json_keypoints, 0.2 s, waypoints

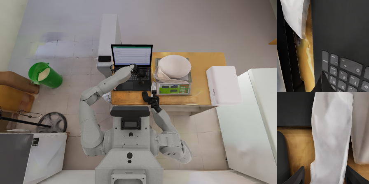R 391 -171 98, 66 1 -75, 1 -100 -1, 50. L 584 -113 140, 0 -61 -80, 0 80 -61, 0. Camera 46 -36 1338, 30 0 -95, 1 -100 0
{"right": {"points": [311.5, -172.5, 188.4, 390.4, -135.7, 98.5, 391.1, -206.2, 98.0]}, "left": {"points": [584.4, -40.2, 235.3, 584.2, -105.1, 133.8, 584.3, -121.0, 146.0]}}

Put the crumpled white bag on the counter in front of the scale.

{"right": {"points": [311.7, -172.2, 184.2, 390.4, -136.4, 93.7, 391.4, -207.3, 94.4]}, "left": {"points": [583.8, -39.2, 233.4, 583.4, -104.1, 132.0, 583.6, -120.0, 144.1]}}
